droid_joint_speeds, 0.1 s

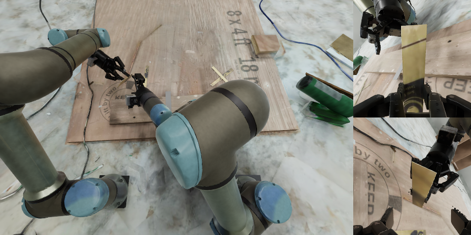R joints 126 -51 117 -222 -89 118, 494 225 131, 73 55 -41, 57 -16 80, 87. L joints 95 -49 78 -70 -139 15, 556 284 103, -44 -79 -43, -45 61 -65, 33. Camera 73 0 775, 36 1 -93, 2 -100 -1

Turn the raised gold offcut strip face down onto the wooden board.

[0.08, 0.09, -0.09, -0.12, -0.17, 0.18, 0.00, 0.00, 0.06, -0.06, 0.26, -0.09, 0.27, 0.99]
